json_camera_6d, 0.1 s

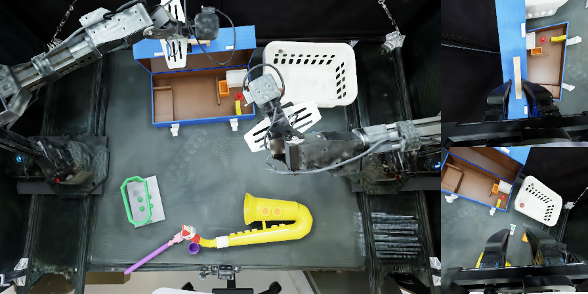R 126 -75 629, 2 -41 91, 87 -44 -22, 28. L -84 -274 703, 30 -18 94, 8 98 16, 17. Camera 860, -2 -22 -98
{"right": {"position": [0.126, -0.075, 0.629], "rotation": [-0.486, -0.802, -0.346, 0.873, -0.437, -0.215], "gripper": 0.028}, "left": {"position": [-0.084, -0.274, 0.703], "rotation": [0.951, -0.028, -0.307, 0.080, 0.984, 0.160], "gripper": 0.017}}

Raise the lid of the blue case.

{"right": {"position": [0.126, -0.075, 0.629], "rotation": [-0.486, -0.802, -0.346, 0.874, -0.436, -0.216], "gripper": 0.028}, "left": {"position": [-0.079, -0.306, 0.703], "rotation": [0.937, -0.067, -0.342, 0.090, 0.995, 0.052], "gripper": 0.017}}
